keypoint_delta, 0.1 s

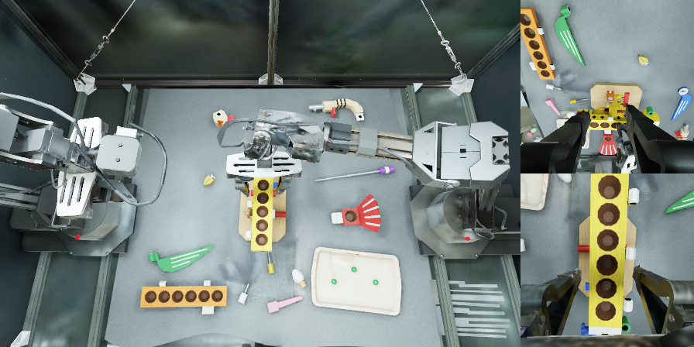R 3 670 181, -1 97 -24, -100 -1 0, 59. L -242 514 151, 31 95 -1, 1 1 100, 32. Camera 828, 0 95 32, 100 0 0

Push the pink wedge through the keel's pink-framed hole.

R501495507505500501496501505 L500500500500500504500500495
